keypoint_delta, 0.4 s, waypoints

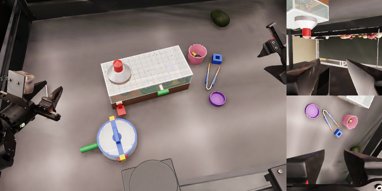R 313 439 339, -13 85 51, -53 -50 69, 35. L -248 483 289, 35 33 88, -93 -1 38, 47. Camera 713, 0 88 48, 100 0 0

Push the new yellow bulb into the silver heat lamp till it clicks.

R500500500502503497497498503 L500498500496500502504501498
